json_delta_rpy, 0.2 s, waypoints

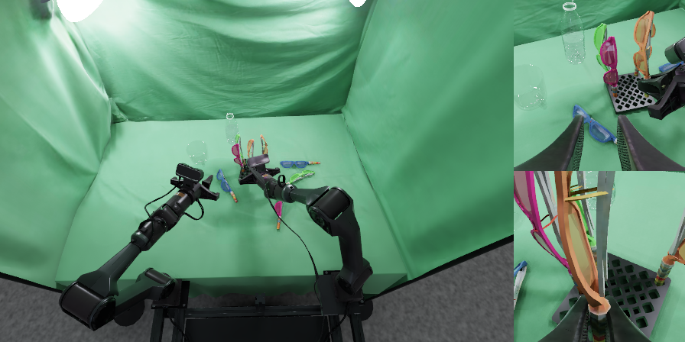R 426 -1 84, 75 33 -57, 35 -93 -8, 7. L 308 156 226, 81 -35 -47, -40 -92 0, 28. Camera -170 -18 1026, 53 0 -85, -2 -100 -2

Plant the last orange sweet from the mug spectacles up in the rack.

{"right": {"position": {"x": 15.6, "y": -2.1, "z": -7.4}, "rotation": {"roll": -3.9, "pitch": -0.7, "yaw": 2.7}, "grip": 0.00}, "left": {"position": {"x": -0.3, "y": -0.4, "z": -1.2}, "rotation": {"roll": -0.5, "pitch": 0.4, "yaw": 0.1}}}
